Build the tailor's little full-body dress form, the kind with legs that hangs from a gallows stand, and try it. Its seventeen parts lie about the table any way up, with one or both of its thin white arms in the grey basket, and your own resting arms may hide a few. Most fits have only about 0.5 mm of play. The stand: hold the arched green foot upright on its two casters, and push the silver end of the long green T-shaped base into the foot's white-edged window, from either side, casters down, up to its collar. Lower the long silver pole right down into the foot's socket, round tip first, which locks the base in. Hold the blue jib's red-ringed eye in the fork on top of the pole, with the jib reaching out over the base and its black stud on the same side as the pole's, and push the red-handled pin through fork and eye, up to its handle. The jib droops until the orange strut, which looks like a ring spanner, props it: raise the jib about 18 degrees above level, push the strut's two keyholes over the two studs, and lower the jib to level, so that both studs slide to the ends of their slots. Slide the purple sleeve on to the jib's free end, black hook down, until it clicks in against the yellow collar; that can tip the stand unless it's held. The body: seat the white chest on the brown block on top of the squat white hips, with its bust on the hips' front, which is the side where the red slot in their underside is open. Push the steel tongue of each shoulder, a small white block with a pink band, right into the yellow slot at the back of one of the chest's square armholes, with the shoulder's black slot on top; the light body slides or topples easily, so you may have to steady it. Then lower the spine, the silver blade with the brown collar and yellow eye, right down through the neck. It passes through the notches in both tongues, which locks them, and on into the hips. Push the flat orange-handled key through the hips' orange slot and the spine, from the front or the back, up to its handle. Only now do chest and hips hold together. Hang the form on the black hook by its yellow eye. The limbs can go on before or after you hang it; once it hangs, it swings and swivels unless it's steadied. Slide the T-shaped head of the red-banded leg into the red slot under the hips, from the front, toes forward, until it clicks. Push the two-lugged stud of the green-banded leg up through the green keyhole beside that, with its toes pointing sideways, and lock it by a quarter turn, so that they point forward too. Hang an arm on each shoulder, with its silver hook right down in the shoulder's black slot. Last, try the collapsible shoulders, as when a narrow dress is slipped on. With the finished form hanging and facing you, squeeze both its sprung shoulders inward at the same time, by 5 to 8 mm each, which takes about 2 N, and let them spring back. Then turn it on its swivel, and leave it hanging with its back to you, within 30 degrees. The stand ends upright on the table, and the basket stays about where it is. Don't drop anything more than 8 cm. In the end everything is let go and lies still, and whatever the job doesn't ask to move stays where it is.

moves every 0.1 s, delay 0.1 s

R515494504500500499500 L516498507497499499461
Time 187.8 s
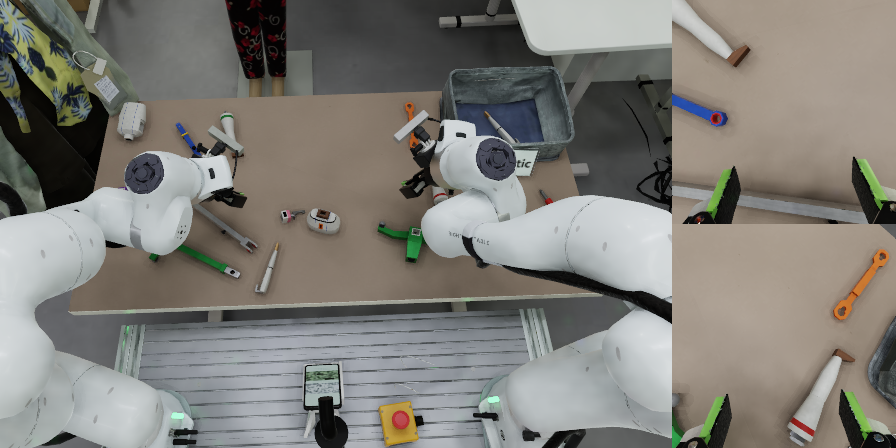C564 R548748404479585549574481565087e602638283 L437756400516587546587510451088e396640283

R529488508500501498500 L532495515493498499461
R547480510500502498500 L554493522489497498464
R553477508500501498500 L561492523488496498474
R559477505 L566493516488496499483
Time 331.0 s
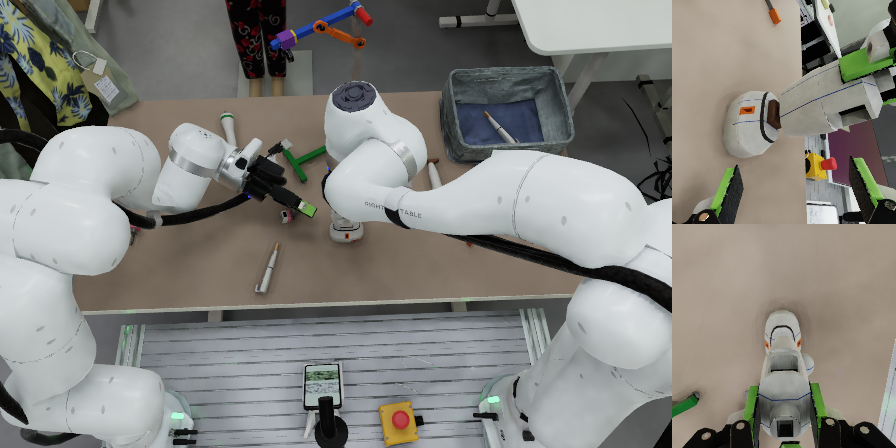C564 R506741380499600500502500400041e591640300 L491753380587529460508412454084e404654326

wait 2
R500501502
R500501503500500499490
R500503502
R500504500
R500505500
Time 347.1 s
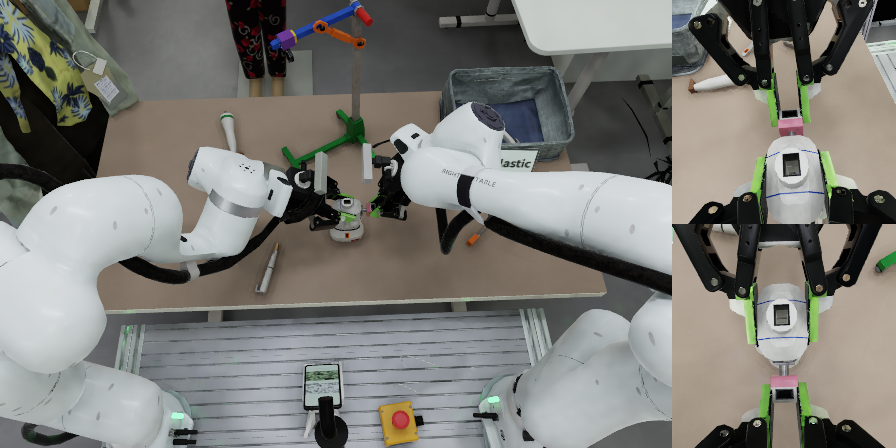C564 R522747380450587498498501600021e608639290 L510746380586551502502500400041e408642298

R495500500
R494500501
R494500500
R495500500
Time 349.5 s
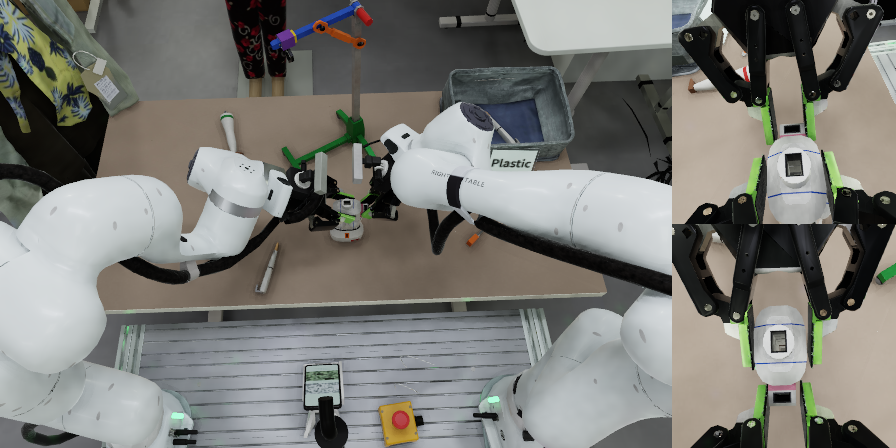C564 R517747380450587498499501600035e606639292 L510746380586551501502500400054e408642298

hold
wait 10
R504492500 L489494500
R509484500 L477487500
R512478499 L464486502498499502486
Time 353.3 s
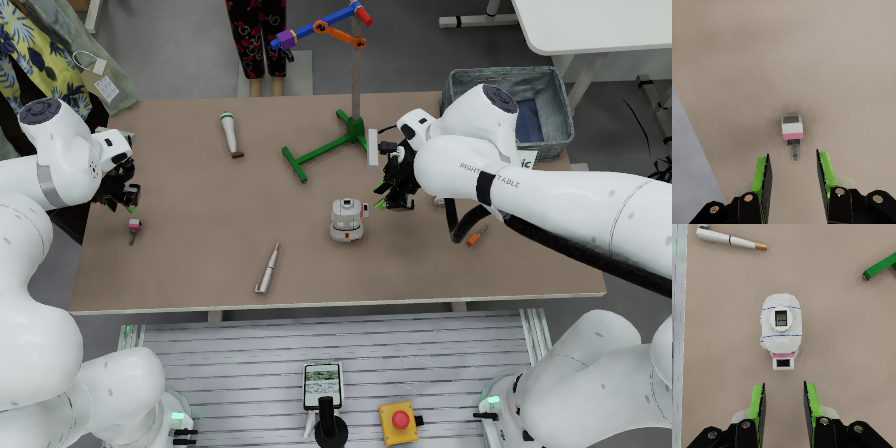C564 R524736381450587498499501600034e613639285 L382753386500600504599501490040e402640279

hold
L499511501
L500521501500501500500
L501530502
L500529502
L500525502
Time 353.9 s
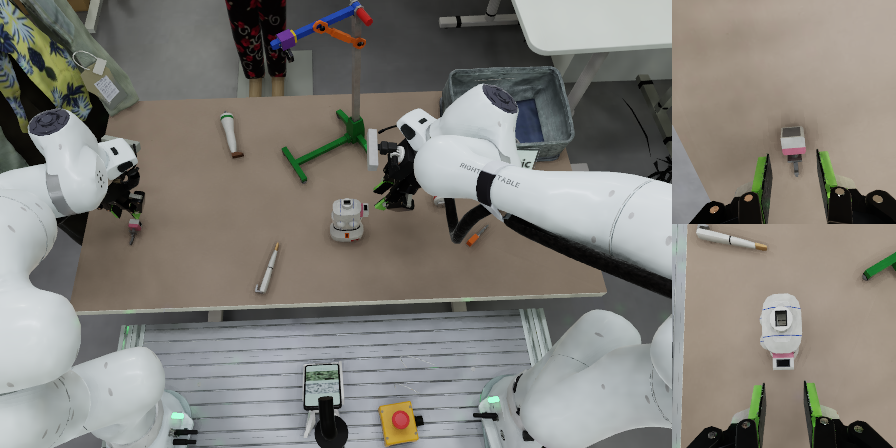C564 R524736381450587498499501600034e613639285 L382764386500600504599501489040e400640283

L500523502
L501518502
L501514501
L500506501
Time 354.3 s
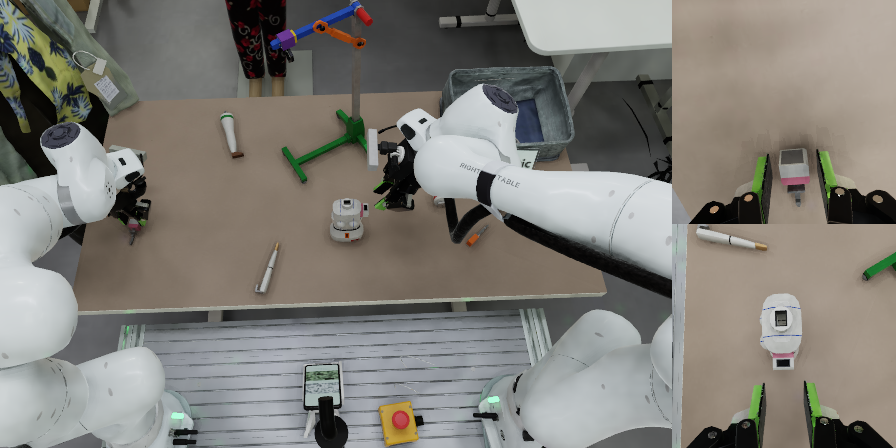C564 R524736381450587498499501600034e613639285 L382772387500600504599501489040e398640289

hold
L500500500500500500460
L500500500500500500460
L500500500500500500463
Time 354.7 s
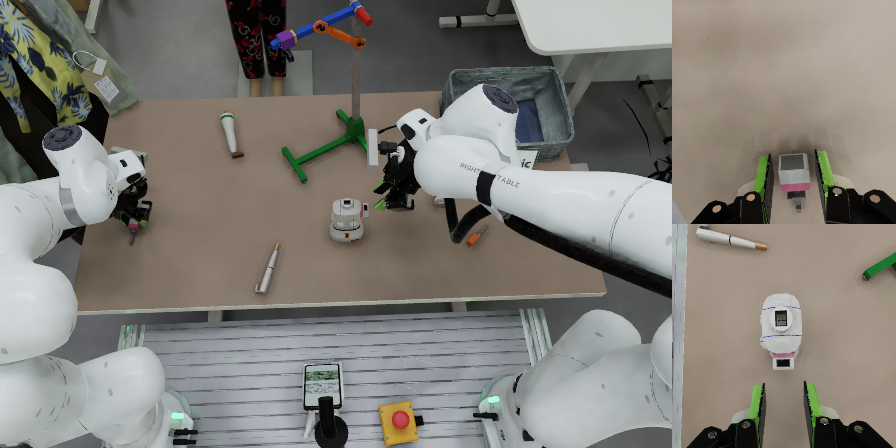C564 R524736381450587498499501600034e613639285 L382772387500600504599501489028e398640290

L500500500500500500472
L500500500500500500477
L500500500500500500477
L500500500500500500477
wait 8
R489490505504498501487 L500487500
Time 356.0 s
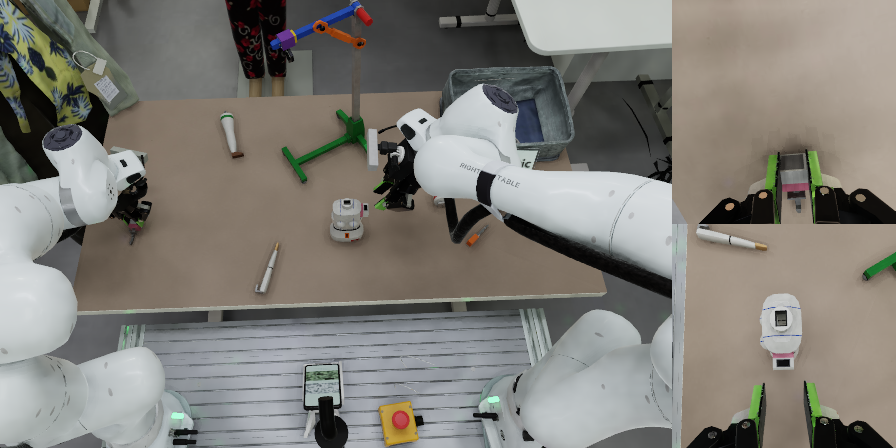C564 R524736381450587498499501600034e613639286 L382772387500600504599501489023e398640288

R478479510507496502487 L501474500
R463467512510495504490 L519477491497492492490
R459463513511494505500 L537492483493483483490
R454460510511493506500 L552505481490480478490
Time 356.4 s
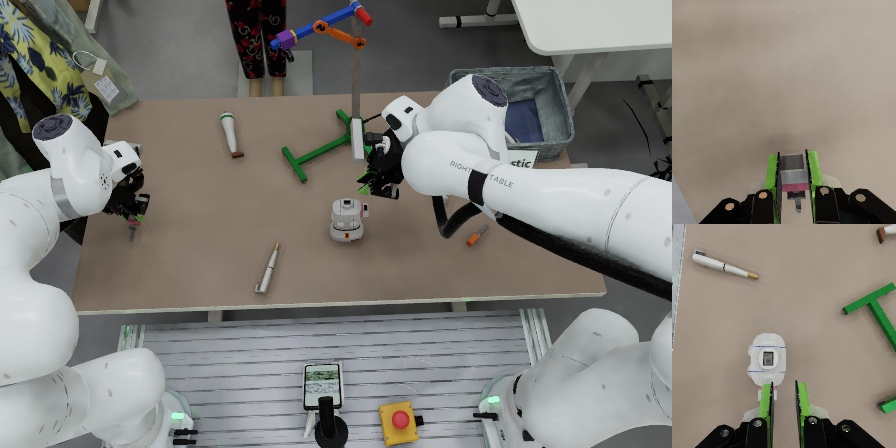C564 R510723385445583507492487599021e611639287 L390765384511599500599489502023e399640284

R454460507511493506500 L555503483489479478490
R454460503510493506500 L560496485489480477490
R455461499510494506500 L560492487489481477490
R461466498508494506500 L559487490488482476490
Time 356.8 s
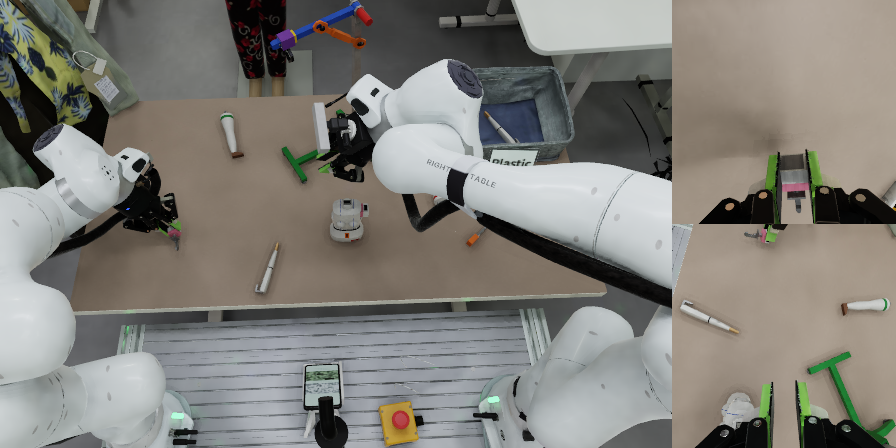C564 R491706386437576513483470594021e608639289 L414764378545589493584460536023e398640285

R467472497507495505500 L559483493488483476490
R478481497505496504500 L557477497488484476490
R483485497503498503500 L556473499487484477490
R493494498 L553468503487485476490
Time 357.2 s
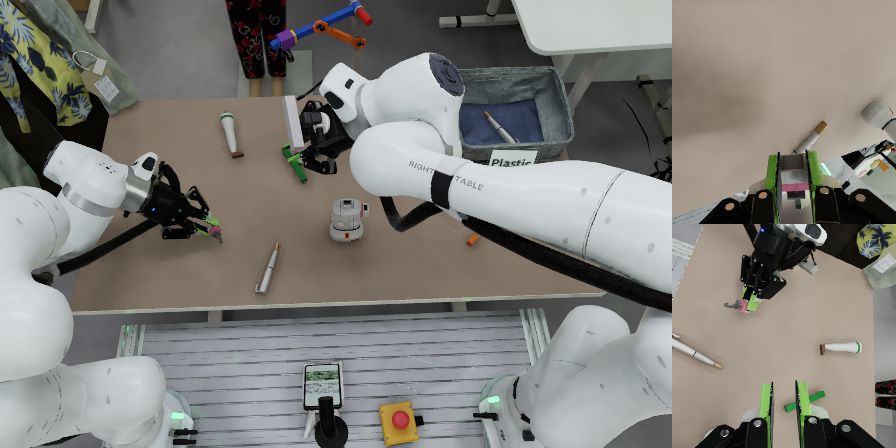C564 R480697384431571515480462590021e606639291 L439754376575566493554445564023e398640286

R497498500 L551465505488486476490
L545460509488486476490
L543456511488486475490
L536452515488488474490
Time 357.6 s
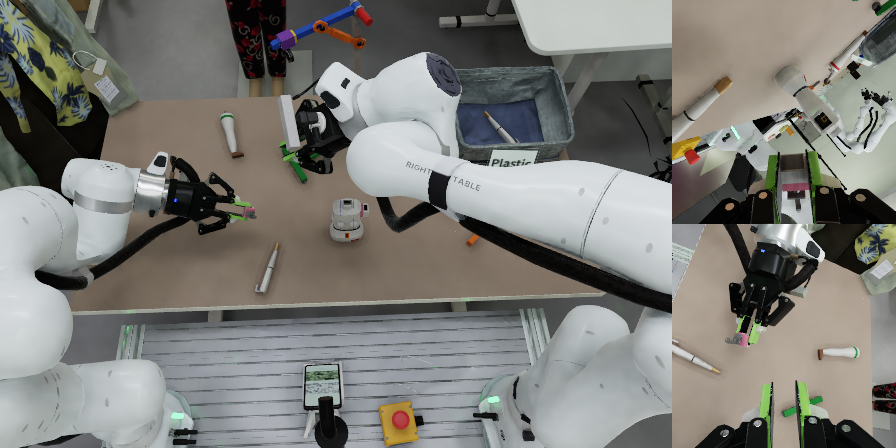C564 R479696384431571515480462590021e605639291 L459737380594534502518446582023e398640287

L531452516489488474490
L522455518491490477490
L517460516492491481490
L510469513494494485490
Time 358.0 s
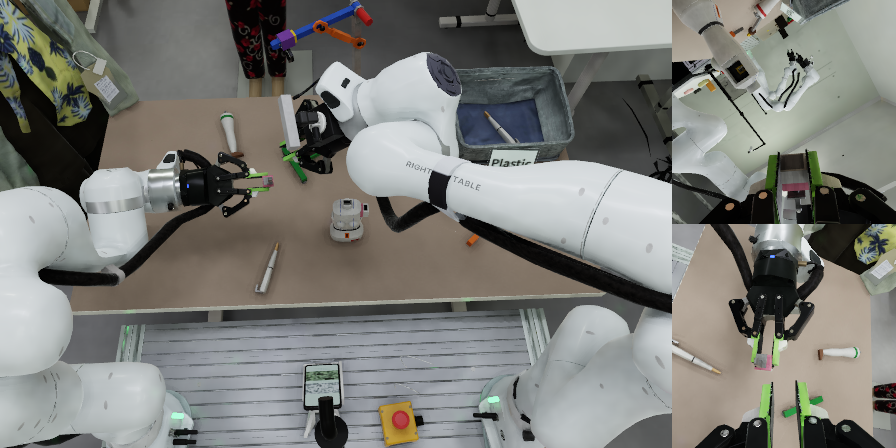C564 R479696384431571515480462590021e605639291 L468718387599501514488458590023e397640288

L506477510496495489490
L501489506499497494490
L500496503
hold
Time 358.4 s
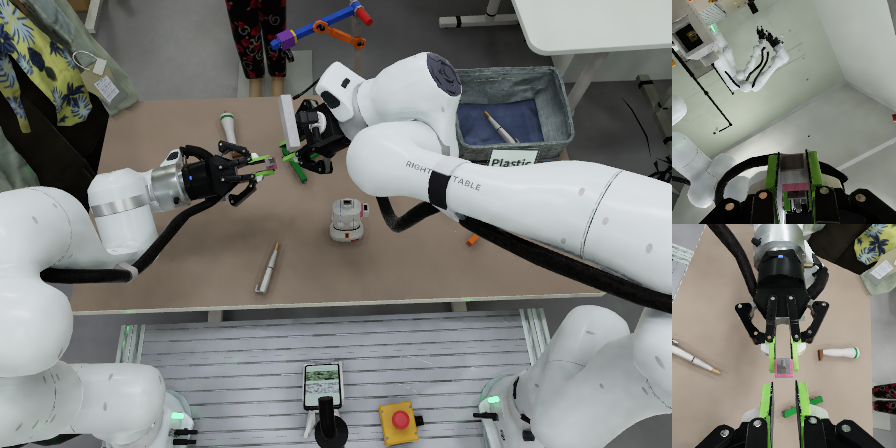C564 R479696384431571515480462590021e605639291 L470713390598492518480462590023e398640288

hold
hold
R496506501
R491511503499499500500
R486515505
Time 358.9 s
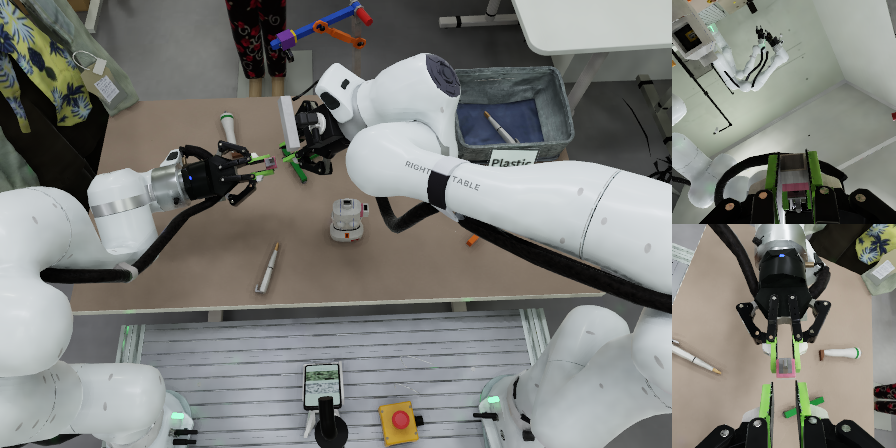C564 R478699384431571514479463590021e604639292 L470713390598492518480462590023e398640288

R484514506
R486512504
R487511503
R490508504
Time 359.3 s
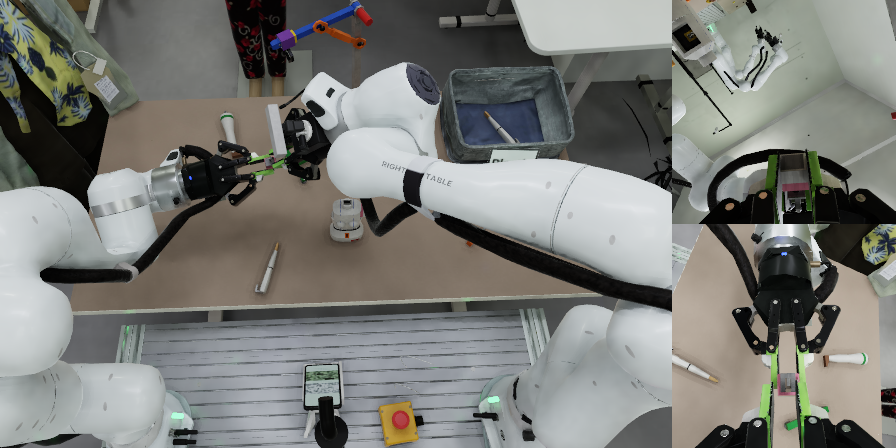C564 R472704385431571513479463591021e598639295 L470713390598492518480461590023e398640288

R492507503
R496503502
R498500501
R499498501500500500479
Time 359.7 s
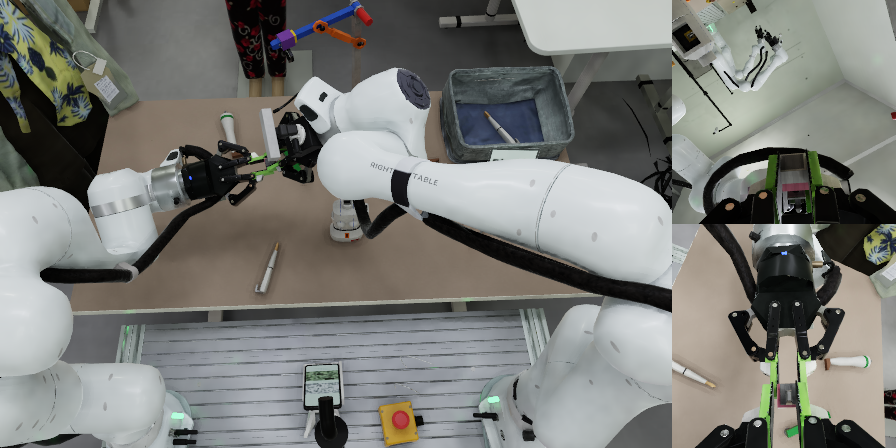C564 R470706386431571513479463590021e596639296 L470713390598492518480461590023e398640288

R499499501500500500479
R499500500500500499482
R500501500500500499492
R500501500499500500495
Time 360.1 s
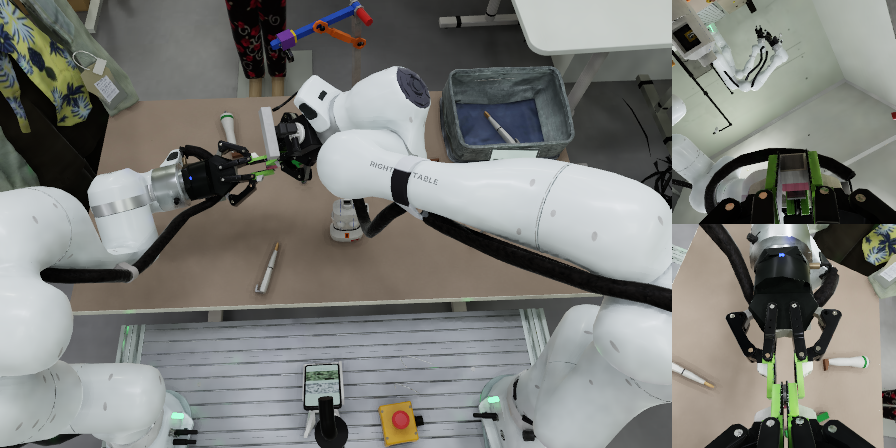C564 R470706386431571514479463590005e596639296 L470713390598492518480461590023e398640288

R500501500499500500495
R500501500500500500495
hold
hold
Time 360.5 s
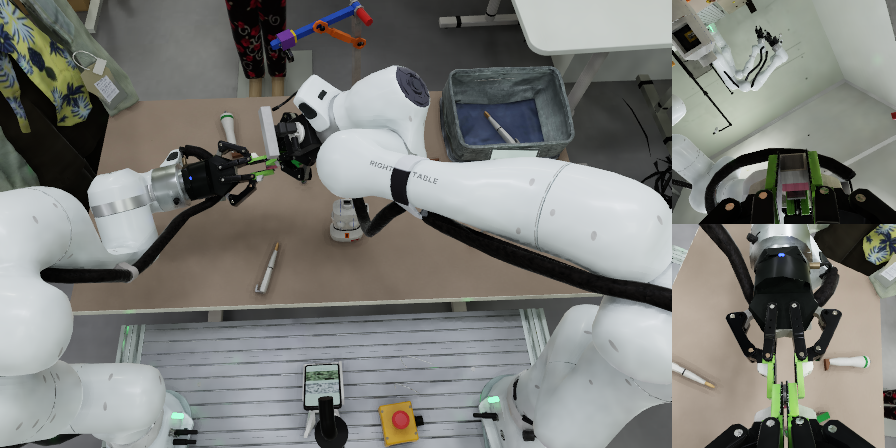C564 R470706386431571514479463591005e596639296 L470713390598492518480461590023e398640288

hold
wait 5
L500500500499500500516
L500500500499500500516
L500500500500500500516
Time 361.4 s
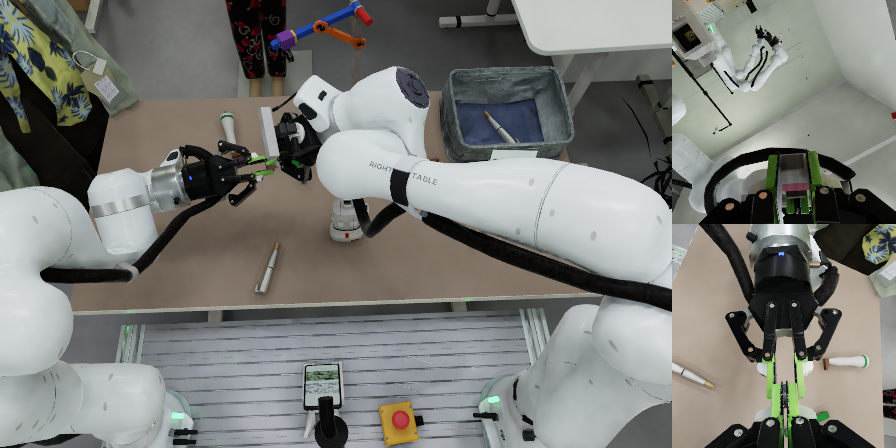C564 R470706386431571513479463591005e596639296 L470713390598492518480462590029e398640288

L500501499501500501509
R500497502 L500503498
R500498501 L500502498
hold
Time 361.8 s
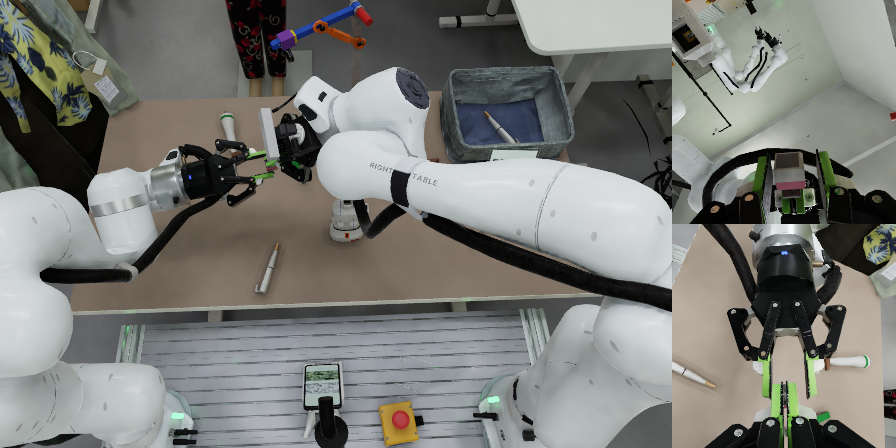C564 R470706386431571514479463591005e596639296 L469713390598492519480462590039e397640288

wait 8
L486501498
L471502496
L465494499509503500500
L473486503519506501500
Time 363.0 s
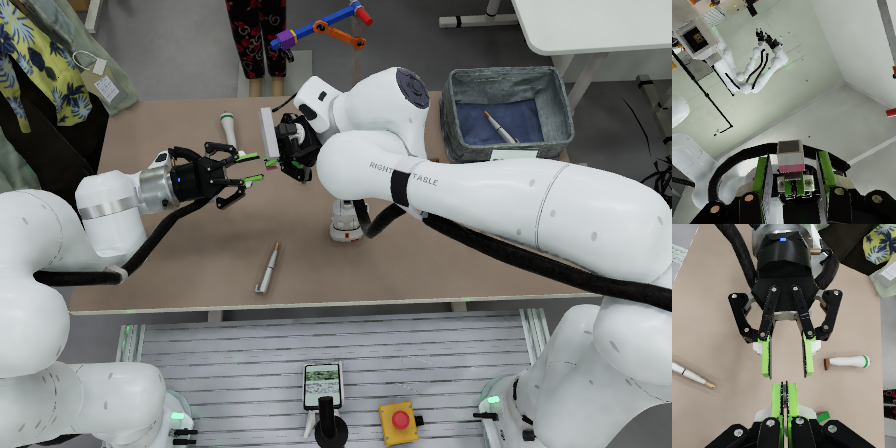C564 R470706386431571514479463591005e596639296 L460712388598492517481456588039e396640288

L485480513528509503500
L491478516534510504500
L490479516535511504500
L487482514535512503500
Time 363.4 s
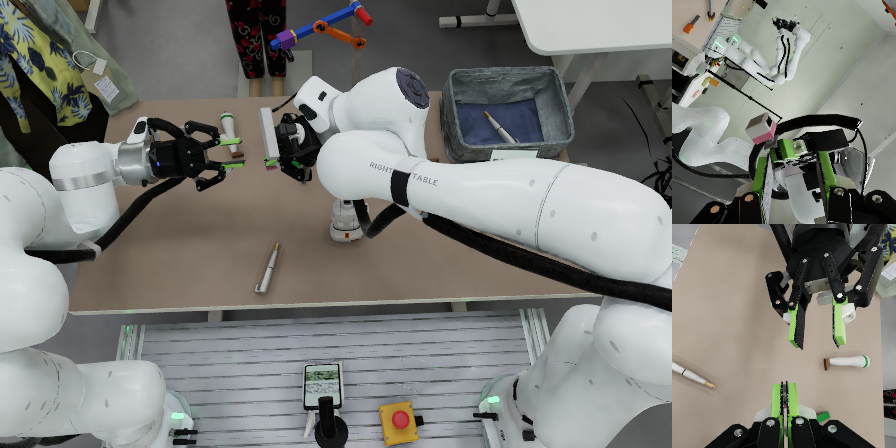C564 R470706386431571514479463591005e596639296 L455703393600496500496418558039e394641295

L483486512536513502500
L481488512536513502500
L478491510535513502500
L476493508534514501500
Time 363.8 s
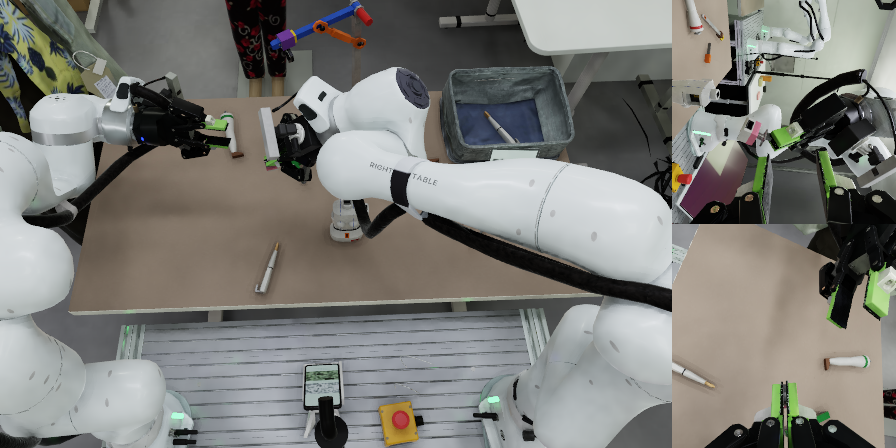C564 R470706386431571514479463591005e596639296 L449698397599504484506401512039e392643304

L476498507534516500500
L477501507533518501500
L487504504533519500500
L495506501533519499500
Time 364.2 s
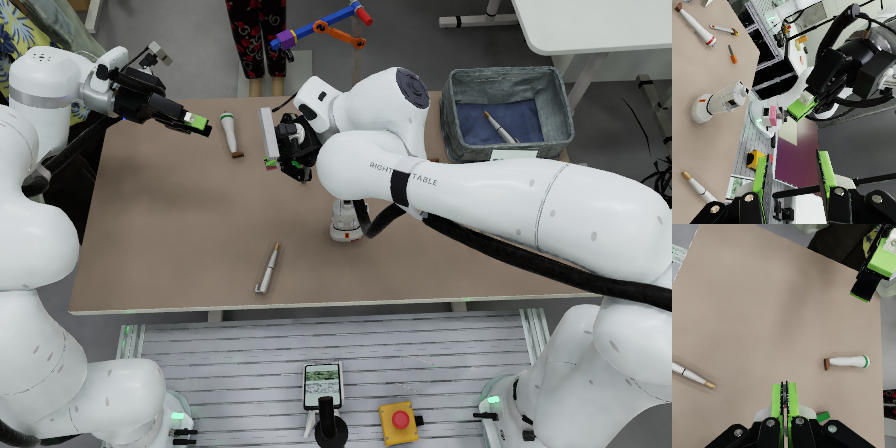C564 R470706386431571514479463591005e596639296 L439697399591522465503412452039e391647313

L509510497531520497500
L516511496531521496500
L520510497530522495500
L520510497530522494500
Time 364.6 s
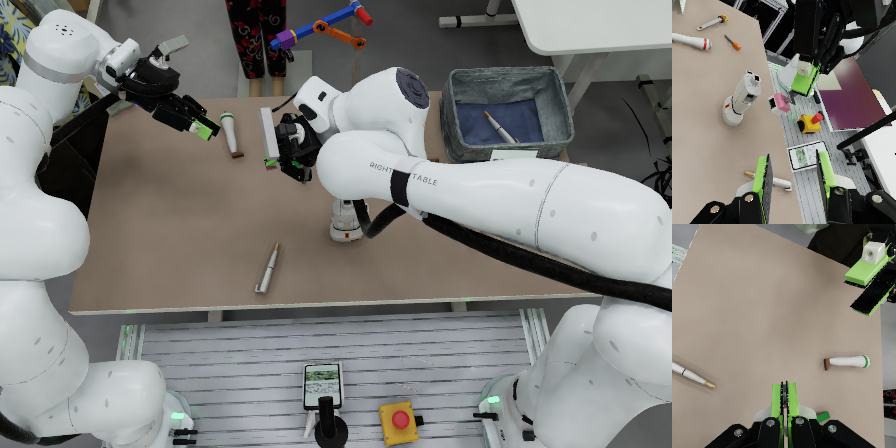C564 R470706386431571514479463591005e596639296 L445702397579539453479445419039e393648317

L519509497528523493500
L519509497527524493500
L519507498527525492500
L519506499526525492500
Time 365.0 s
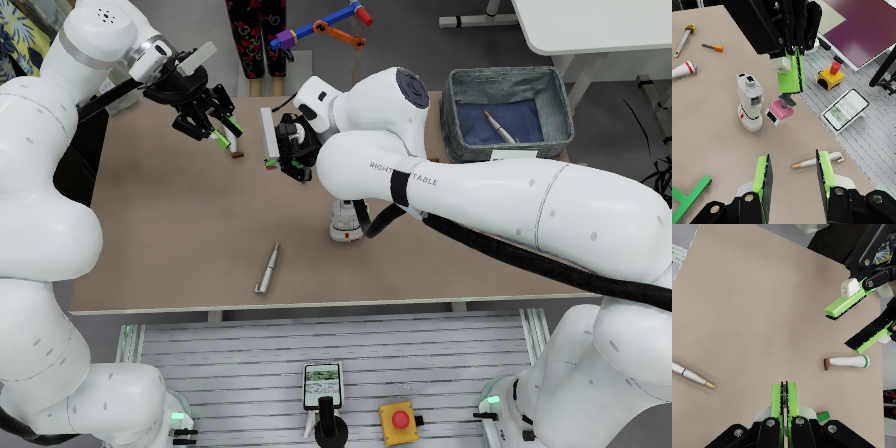C564 R470706386431571514479463591005e596639296 L454705396565553446444486418039e397649319

L515505499521522493500
L512504500517519494500
L508503501512514495500
L506502501508510497500
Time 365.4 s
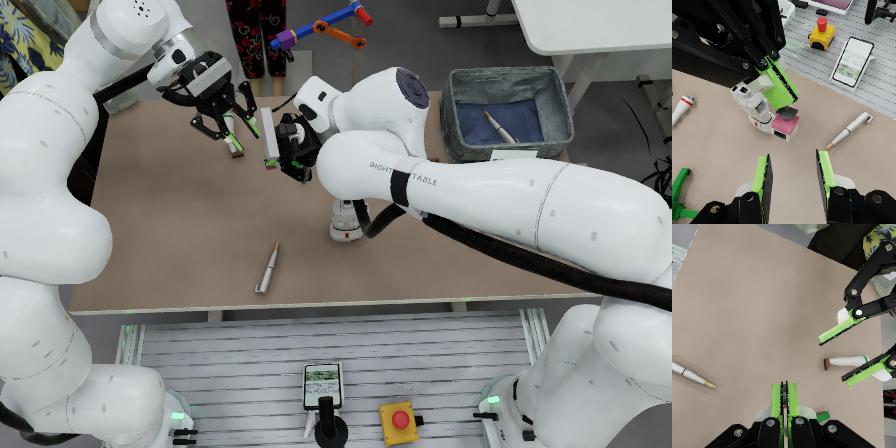C564 R470706386431571514479463591005e596639296 L460706396555563445423512438039e400650319

L502501501504505498500
hold
hold
hold
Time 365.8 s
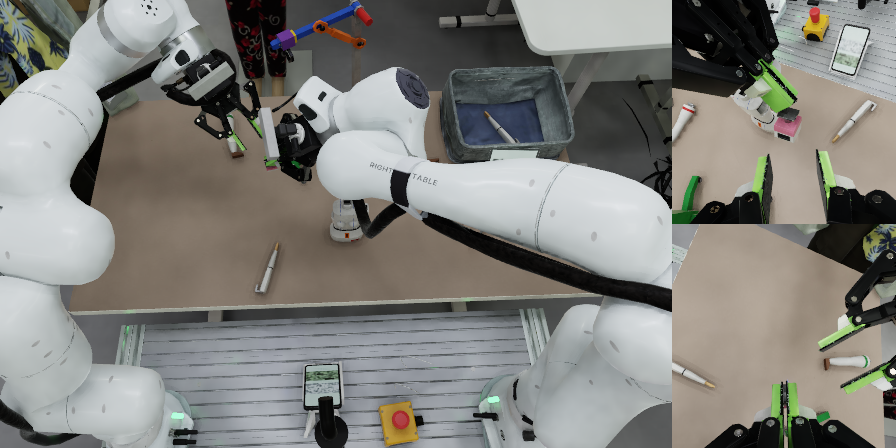C564 R470706386431571514479463591005e596639296 L460706396553565445421516441039e401650320

hold
R500500500504493500495
R501501500508487500495
R501502499511481501495
R500501498514478502495
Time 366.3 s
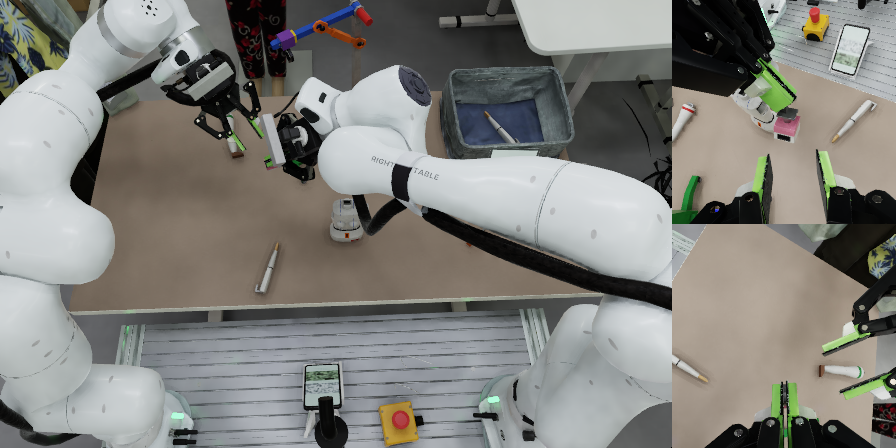C564 R470707386429570510464453580005e596639297 L460707396553564445420516441039e400650320

R498500498513480504495
R498500499511483504495
R498500499508487503495
R498498499506491503495
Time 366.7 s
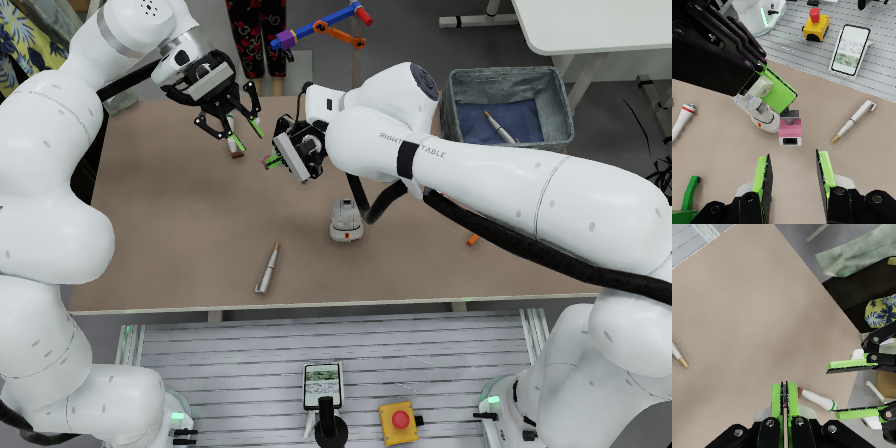C564 R470707386425566502448438560005e595639298 L460707396553564445421516441039e400650320

R499498499503496502495
hold
hold
hold
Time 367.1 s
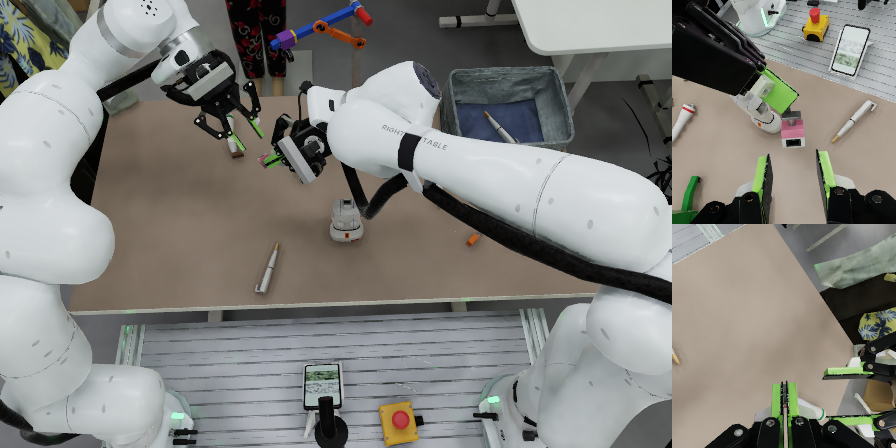C564 R469706386423564502447436556005e595640298 L460707396553564445421516441039e401650319

L504506496
L507512492500501500500
L510516489
L510514489
L509512489
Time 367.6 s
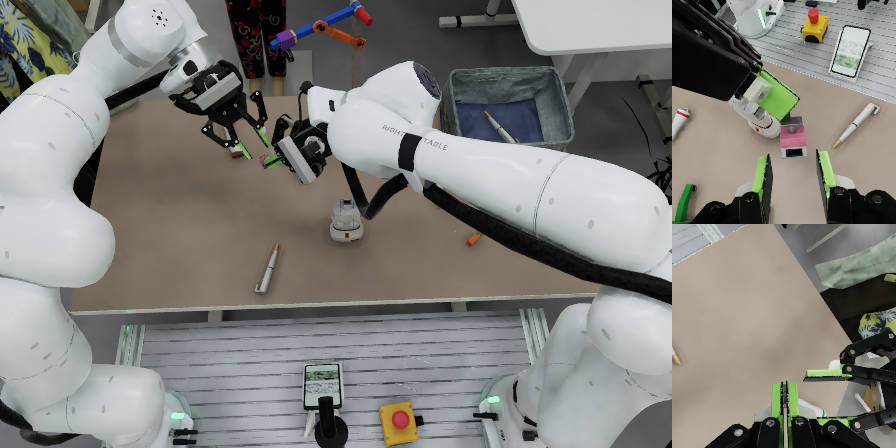C564 R469706386423564502448436556005e595640298 L464712393553564444420516442039e401649318

L509512489
L507510492
L505507494
L502503497
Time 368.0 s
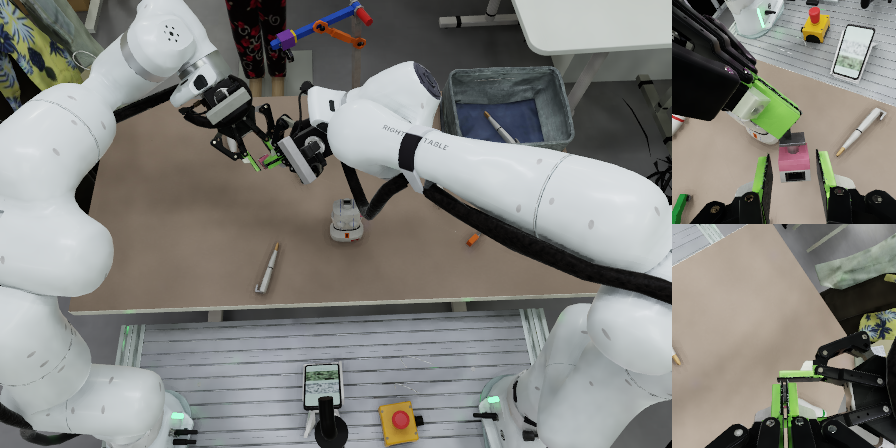C564 R469706386423564502448436556005e595640298 L467716390553564444420516442039e402648316

L501501498
L500501500500500500461
L500501500500500500461
L500501500500500500464
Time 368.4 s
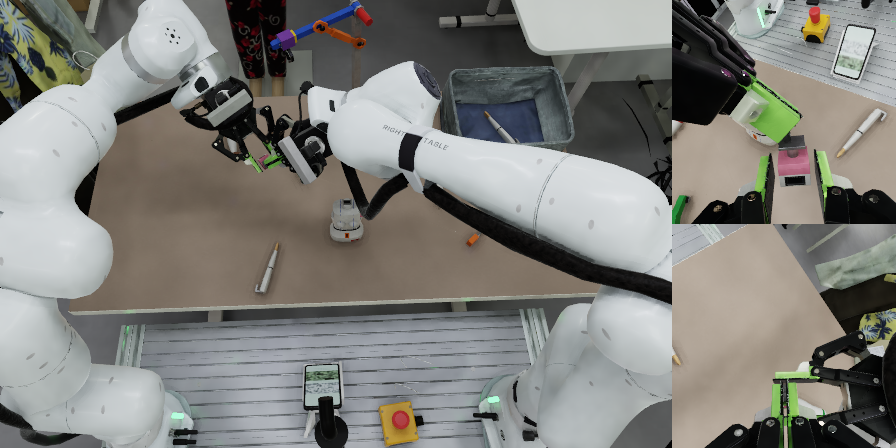C564 R469706386423564501448436556005e595640298 L467716389553564444420516442026e402648315

L500500500500500500474
L500500500500500500478
L500500500500500500478
L500500500500500500478
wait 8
R500500500500500500516
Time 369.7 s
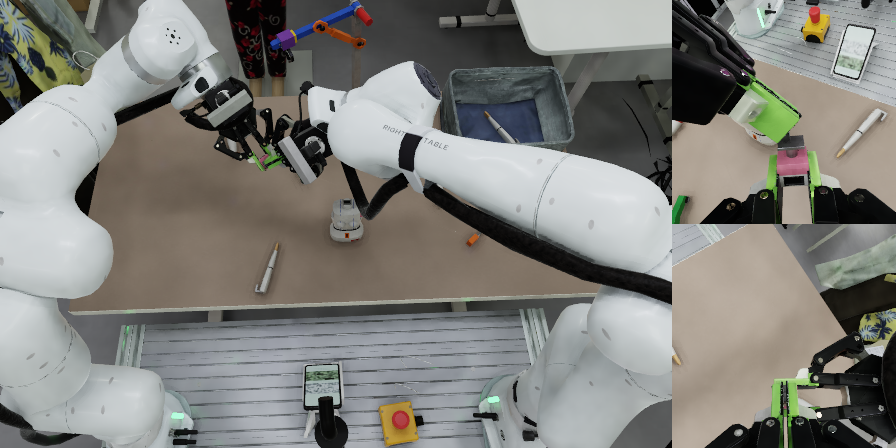C564 R469706386423564501448436556005e595640298 L467716389553564444420516442022e402648315

R500500500500500500516
R500500500500500500515
R500501500500500500505
hold
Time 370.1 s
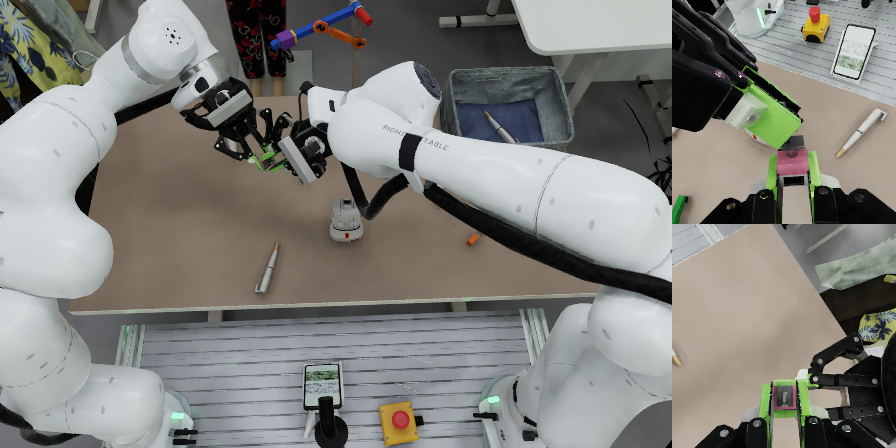C564 R469706386423564501448436556021e596639298 L467716389553564444420516442022e402648315

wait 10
R512490500
R525479499
R537493494493500500536
R539515490487501499536
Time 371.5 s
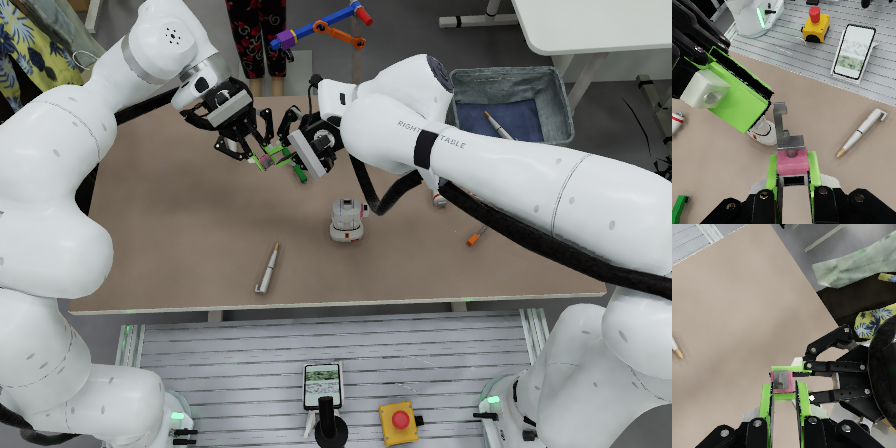C564 R478701385423563499449438559024e601639296 L467716389553564444420516442022e402647315

R537542490480503501533 L502512497499496509490
R534547484475505504524 L505523494499491518490
R536544481472506509514 L508534491501487526490
R535537482472508513505 L507537490501483530490
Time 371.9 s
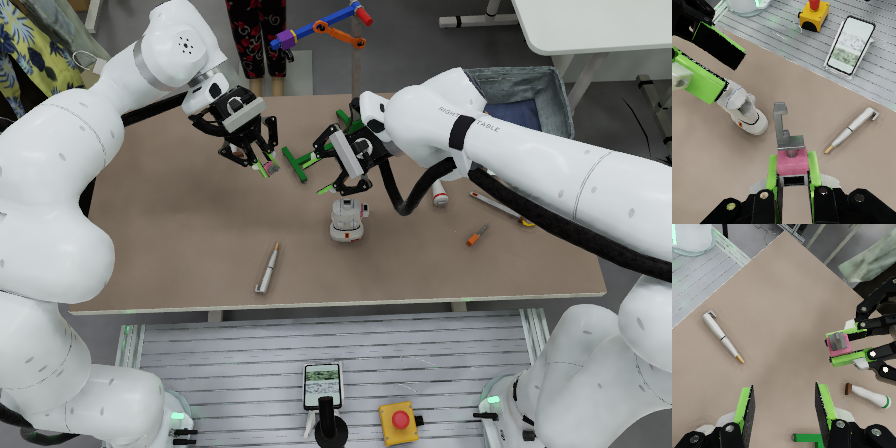C564 R494721380420557483456462581058e606639297 L469724387543574449427495432022e404647312

R532524486474510518500 L504538491504481530490
R531517491475512520500 L505537492507480529490
R530505500478514523500 L505532492511478527490
R530500507482516525500 L507529493514478525490
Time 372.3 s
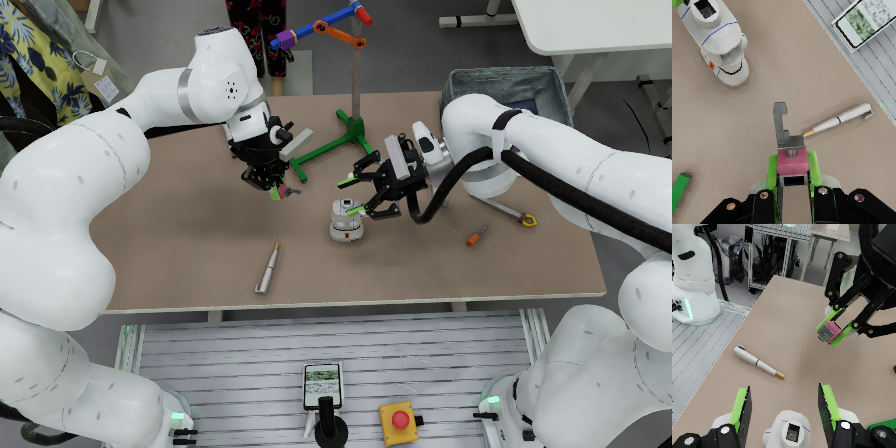C564 R507729377405525484480489597058e608640299 L471739383520591465459475412022e407644305

R526507510488515521500 L509524494517478520490
R521518510493512516500 L513522494519478517490
R508530506497505508500 L515515493518482511490
R500537501 L516510493516485506490
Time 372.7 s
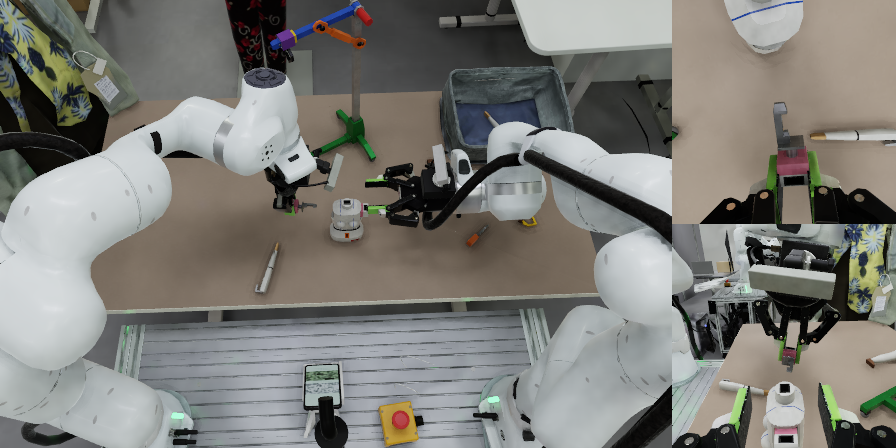C564 R516734380400502499499500600058e603641305 L476747380503599489491489401022e408642298

R497531499 L516505498509491502490
R499520500 L517502500504498501490
R501507500 L511500503
R500500499 L504500503
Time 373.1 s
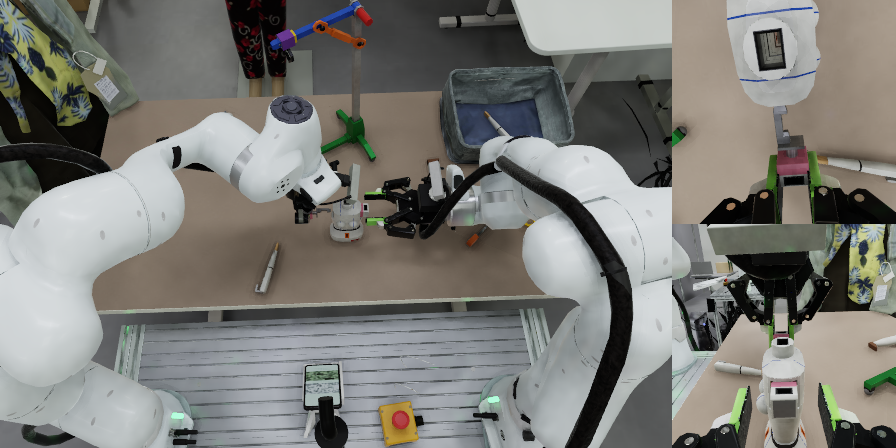C564 R516746380400501499499500600058e587645314 L484749379500600501501501400022e409642296

R499497499 L498500501
R499498499
hold
hold
